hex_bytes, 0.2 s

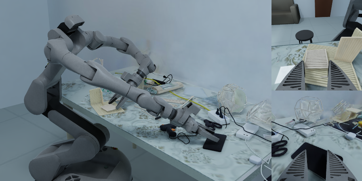R 384 753 1411, 86 51 7, 8 0 -100, 63. L -134 761 1831, -64 64 -43, -56 0 83, 79. Camera 792, 0 34 94, 100 0 0

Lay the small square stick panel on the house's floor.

8008008008008008007937DC80B8227ED8058056DC
